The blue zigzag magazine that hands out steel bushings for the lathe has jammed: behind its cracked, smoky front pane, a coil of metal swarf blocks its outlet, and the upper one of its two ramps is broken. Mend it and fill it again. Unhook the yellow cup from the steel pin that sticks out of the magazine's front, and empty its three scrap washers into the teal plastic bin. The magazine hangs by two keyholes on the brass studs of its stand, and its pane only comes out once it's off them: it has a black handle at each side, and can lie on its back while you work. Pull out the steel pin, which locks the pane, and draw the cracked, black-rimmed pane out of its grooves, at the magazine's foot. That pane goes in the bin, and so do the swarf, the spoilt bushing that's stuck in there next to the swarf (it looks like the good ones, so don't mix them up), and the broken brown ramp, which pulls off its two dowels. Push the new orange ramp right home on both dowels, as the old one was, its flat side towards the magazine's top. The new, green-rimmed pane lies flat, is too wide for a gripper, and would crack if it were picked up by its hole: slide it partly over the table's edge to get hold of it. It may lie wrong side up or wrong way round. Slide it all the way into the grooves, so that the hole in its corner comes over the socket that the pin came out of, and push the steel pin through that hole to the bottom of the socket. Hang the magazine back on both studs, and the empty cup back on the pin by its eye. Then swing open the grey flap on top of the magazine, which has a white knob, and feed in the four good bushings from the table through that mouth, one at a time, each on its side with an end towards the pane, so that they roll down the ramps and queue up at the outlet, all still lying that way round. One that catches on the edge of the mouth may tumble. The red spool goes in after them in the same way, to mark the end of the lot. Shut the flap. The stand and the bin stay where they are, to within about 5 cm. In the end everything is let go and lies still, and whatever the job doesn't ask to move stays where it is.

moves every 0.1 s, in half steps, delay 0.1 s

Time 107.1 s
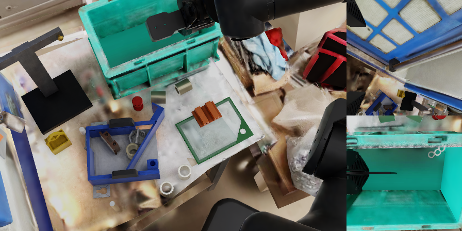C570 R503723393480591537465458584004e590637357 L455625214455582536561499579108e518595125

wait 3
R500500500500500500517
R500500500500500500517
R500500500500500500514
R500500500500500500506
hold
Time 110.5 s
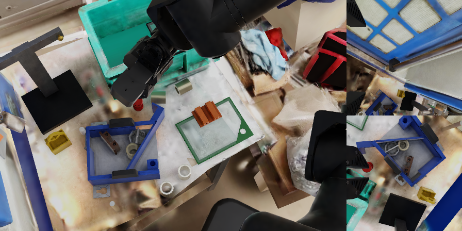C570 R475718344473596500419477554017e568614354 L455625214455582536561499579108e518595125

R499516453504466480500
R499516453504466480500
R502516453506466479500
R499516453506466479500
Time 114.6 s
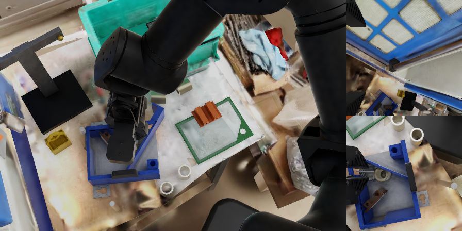C570 R475735325500600499400500510017e531602336 L455625214455582536561499579108e518595125

R498498510
R497498505
R497498503
R497498503
R497498503
R497498503
R497498503
R497498503
R497498503
hold
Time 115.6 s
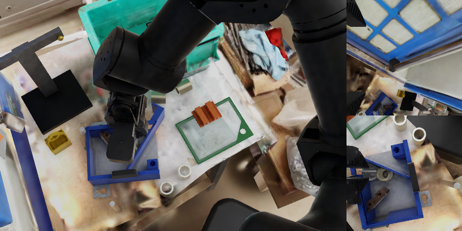C570 R475734326500600500401500510017e528600333 L455625214455582536561499579108e518595125

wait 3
R507526505
R512552508499498498500
R515562505
R508558501
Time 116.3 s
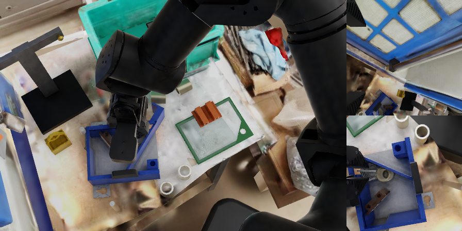C570 R476740327500600500400500509017e527603334 L455625214455582536561499579108e518595125

R504536499
R505518496
R503508497500500500484
R503504497500500500484
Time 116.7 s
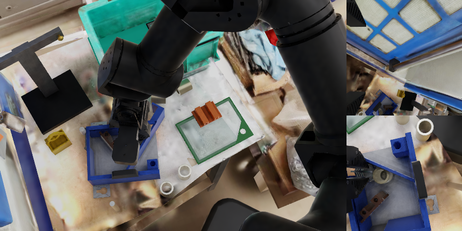C570 R476746327500600500400500510014e524607335 L455625214455582536561499579108e518595125

R503502497500500500490
R503502497
R503502497
R503502497
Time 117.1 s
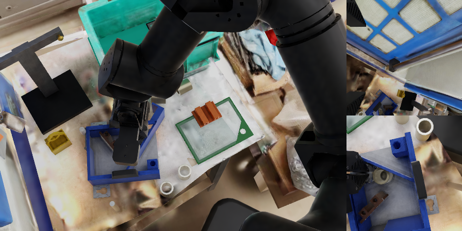C570 R476746327500600500400500510003e524607335 L455625214455582536561499579108e518595125

R499500493
R497496487
R495474485
R495452485
R495434491
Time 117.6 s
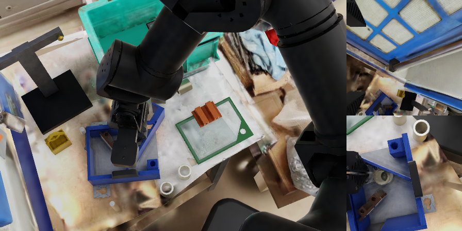C570 R476743326500600500400500510003e525605334 L455625214455582536561499579108e518595125

R497428497
R498412501
R500400506
R499388511
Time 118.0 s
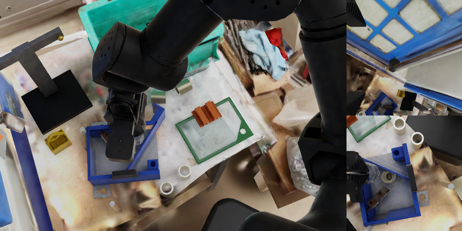C570 R476725325501600500400501509003e534594331 L455625214455582536561499579108e518595125

R500382516
R500380516
R500380516
R499378514
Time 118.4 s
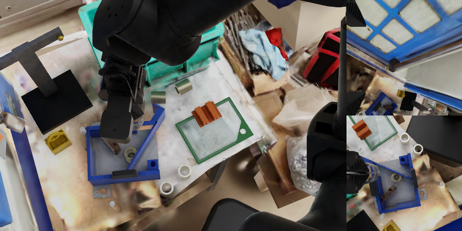C570 R477705327501600500400501509003e546586329 L455625214455582536561499579108e518595125

R497378515
R496426511e538490499
R494474505
R500498500
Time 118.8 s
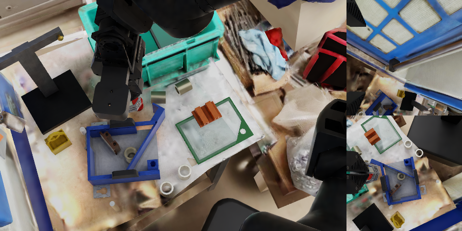C570 R477686330500600500400500510003e556581327 L455625214455582536561499579108e518595125

hold
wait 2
R501496510e504502505
R499480535504506505498e519504510
R499456572505516512498e544506518
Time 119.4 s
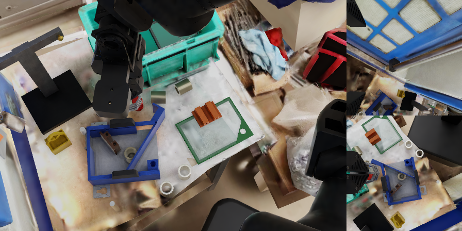C570 R477685333499600501401499511003e560582329 L455625214455582536561499579108e518595125

R506434608507524518498e569512525
R518420640508530522498e587524534
R535414657507536523498e600538540
R555418669504540526498e607554542
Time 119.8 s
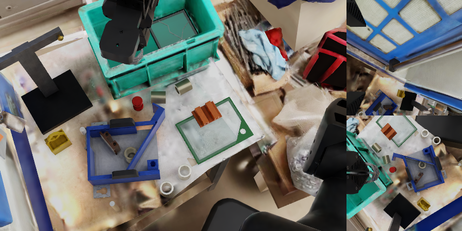C570 R481670359487599508406485530003e574588335 L455625214455582536561499579108e518595125

R575434670499544527498e610572545
R589460666494546526498e603592546
R591490649487546525498e587612549
R584524626481544521498e564626550
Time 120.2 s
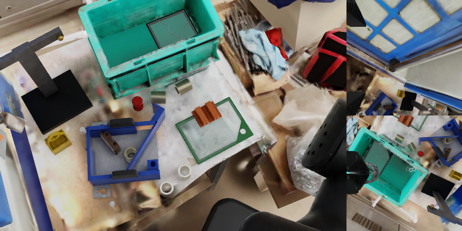C570 R499662393475596512423473558003e592605344 L455625214455582536561499579108e518595125

R563556599476538518498e538636547
R534578571472530516498e508638546
R498590544469524513498e475634542
R461590515470516508498e444622540
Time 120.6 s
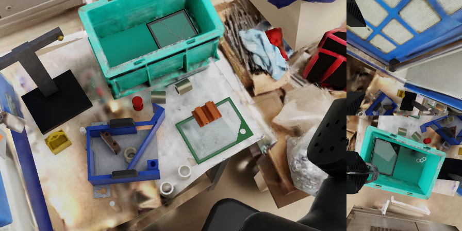C570 R508675408468595503440477577003e597628352 L455625214455582536561499579108e518595125

R428582490471508503498e420604532
R403562470476502502498e403582525
R391542459480498498498e392560516
R385522449486494496498e387538510
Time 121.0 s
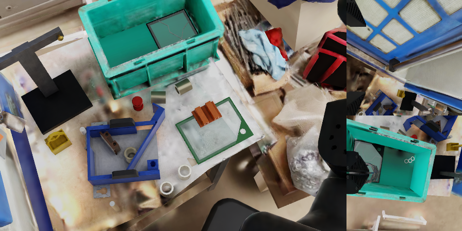C570 R492692405469594486445494583003e578648359 L455625214455582536561499579108e518595125

R385500446492492497498e389518503
R393482446496492495498e397504496
R409474452499494496498e410494493
R427472457502494496498e427488492
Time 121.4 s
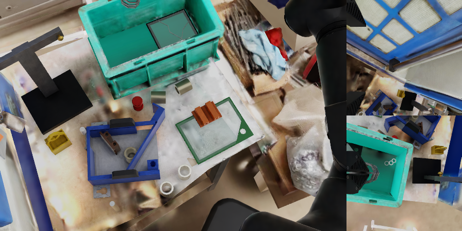C570 R474691396473594481441499581003e561652359 L455625214455582536561499579108e518595125

R448476470e448488492
R470484484e469490495
R490494495e487494498
hold
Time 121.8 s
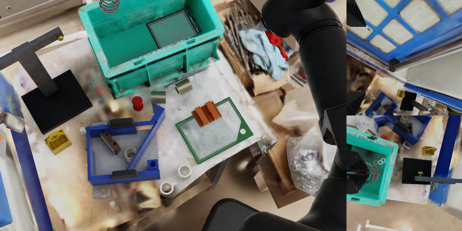C570 R465688390474595481439500580003e551651358 L455625214455582536561499579108e518595125

hold
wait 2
R497530503506492492498
R495560504513486484498
R494560500511486485498
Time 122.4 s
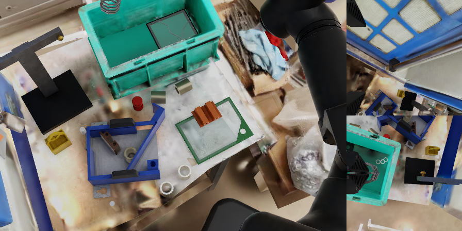C570 R464693391480597484436499577003e550651357 L455625214455582536561499579108e518595125

R496562498507488489498e494498500
R497570503508490491498e497498500
R502566506509492489498
R501566502505494493498
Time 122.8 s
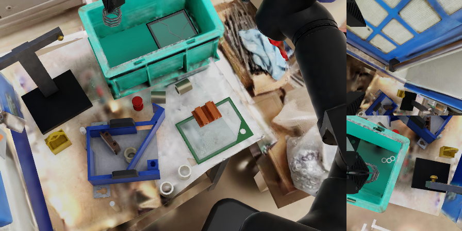C570 R463704391487598488431499572003e548652357 L455625214455582536561499579108e518595125

R502574499
R504572499500498497498
R503572497e500512497
R502574496e497512497
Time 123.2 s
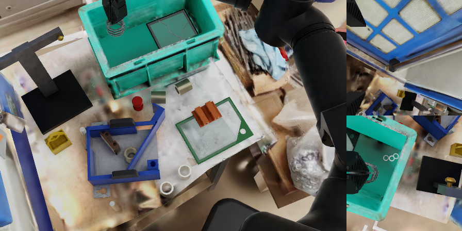C570 R463717392489599490429499570003e547656356 L455625214455582536561499579108e518595125

R506568500
R506562500
R503556497
R503546497
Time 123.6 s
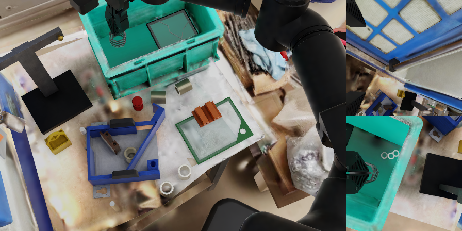C570 R463731392489599490429499570003e547659355 L455625214455582536561499579108e518595125

R502538496
R500532497
R500520497
R500516497
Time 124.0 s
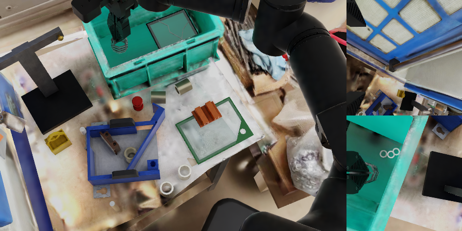C570 R463737392490599490429500570003e546661354 L455625214455582536561499579108e518595125

R502516499
R502516499
R502516499
R500516497
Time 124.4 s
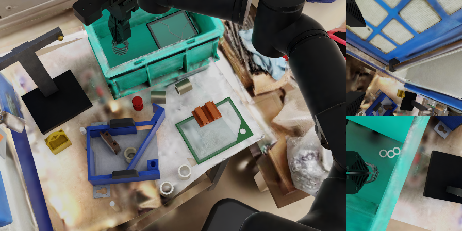C570 R463739392490599490429500570003e546662354 L455625214455582536561499579108e518595125

R500518497
R500512497
R500506497
hold
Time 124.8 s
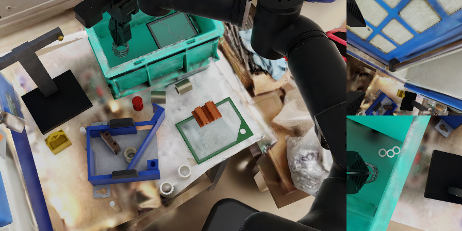C570 R463741392490599490429500570003e545663354 L455625214455582536561499579108e518595125

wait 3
R500502500500500500514
R500502500500500500513
R500502500500500500510
hold
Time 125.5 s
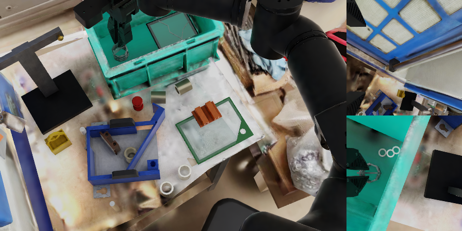C570 R463742392490599490429500570014e545663354 L455625214455582536561499579108e518595125

hold
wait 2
R502454499
R502408499
R494378505
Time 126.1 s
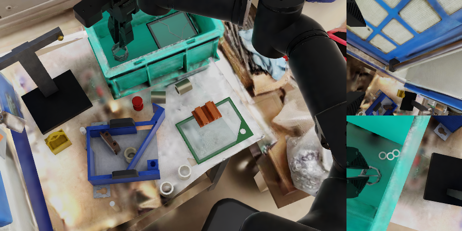C570 R464734391491599489429501570014e546660355 L455625214455582536561499579108e518595125

R492376507
R493378498503494503528
R497380490503490503528
R498420470504478502521
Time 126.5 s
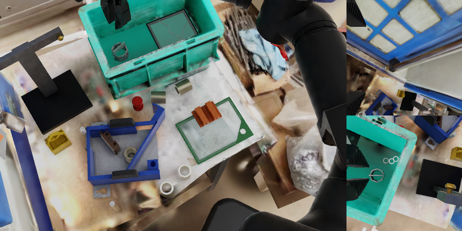C570 R464714390491599489427501568027e548654357 L455625214455582536561499579108e518595125

R501460455504468502508
R504492444504462502500e529480509
R507506444504462502500e528482508
R511508448506462498500
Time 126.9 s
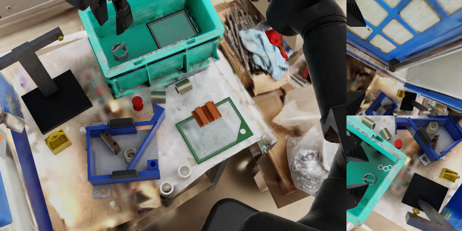C570 R464707380492599489413498550042e552650358 L455625214455582536561499579108e518595125

R506508445504462499500
R504510444504462502500
R508514445503464500500
R510516444504464499500
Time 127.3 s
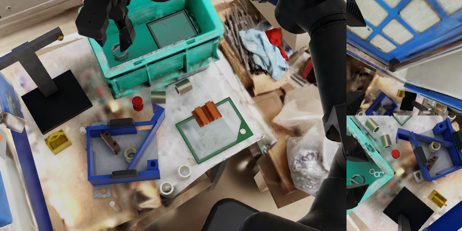C570 R465709368495599491402497521042e555649359 L455625214455582536561499579108e518595125

R507516444504462499500e507490502
R508516445503462500500e504488502
R508510451504462502500
R507512449504462502500
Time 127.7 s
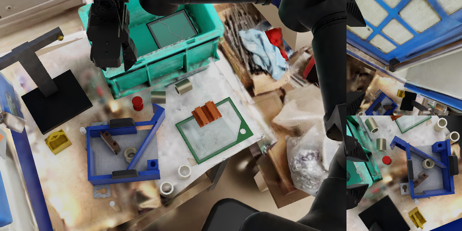C570 R466712357497600492400496497042e556649359 L455625214455582536561499579108e518595125

R507514449504464499500
R507518447504464499500
R507518447503462500500
R508518448503462500500
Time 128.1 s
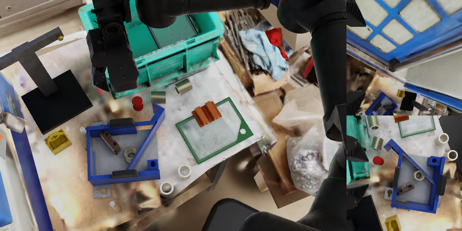C570 R467715347498600494405497470042e555649359 L455625214455582536561499579108e518595125

R508520448503462500500e486490499
R507520447503462500500e482488497
R508516451506462500500
R505516451504462502500
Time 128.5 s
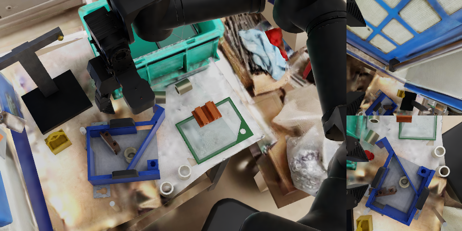C570 R469720336500600495416497445042e552649358 L455625214455582536561499579108e518595125

R507518449503462500500
R508520451503462500500
R508520448503460500500
R508522448504462499500
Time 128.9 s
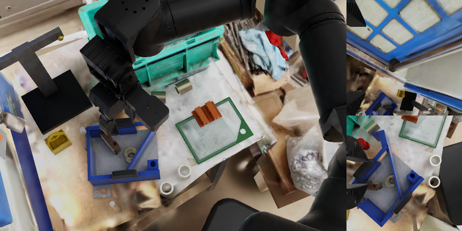C570 R470723326500600498435498424042e548650357 L455625214455582536561499579108e518595125

R507526449503462500500e468496490
R504516468501478502500e479490494
R501520492503492500500
R499528498
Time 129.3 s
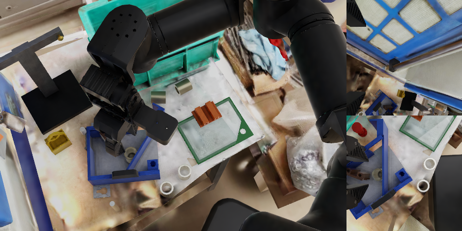C570 R471728318500600499451499413042e543650355 L455625214455582536561499579108e518595125

R502534496502496499500
R503528497
R503522497
R502518499
